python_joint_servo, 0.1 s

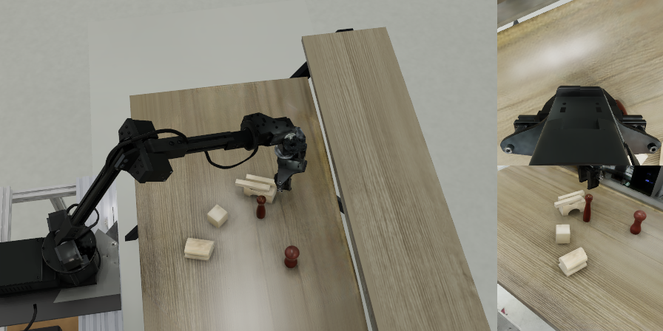R joints 15 34 -16 -3 71 37, 412 98 68, 4 -3 -100, -38 -93 2, 26. Camera 241 -554 1196, 8 52 -85, 99 -15 0
arm.servo_j([0.254, 0.589, -0.282, -0.048, 1.234, 0.646])
arm.gripper.move(0.026)

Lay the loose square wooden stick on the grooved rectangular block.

arm.servo_j([0.250, 0.538, -0.361, -0.044, 1.338, 0.630])
arm.gripper.move(0.025)
